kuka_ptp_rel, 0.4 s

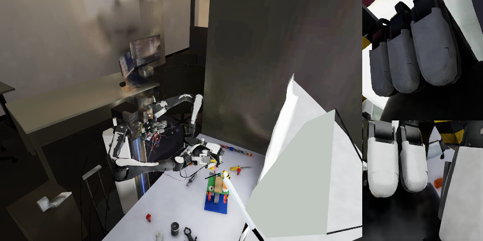R joints -13 -69 57 -89 27 -72, 465 51 254, 74 25 -63, 31 -95 -2, 14, tips 34 95 73, 35 54 77, 22 77 10, 38 76 -3, 52 74 -17. L joints 43 -62 40 -66 -82 97, 448 136 141, 47 -65 -60, 88 35 32, 14, tips 33 -89 73, 34 -48 74, 21 -71 12, 36 -70 -1, 51 -70 -13. Camera 782 -809 1092, -45 72 -53, 85 53 0

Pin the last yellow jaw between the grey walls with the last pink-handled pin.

R: PTP_REL {A1 -4.94, A2 -1.86, A3 1.87, A4 12.71, A5 1.10, A6 -22.05}
R: GRIP(0.0)
L: GRIP(0.0)
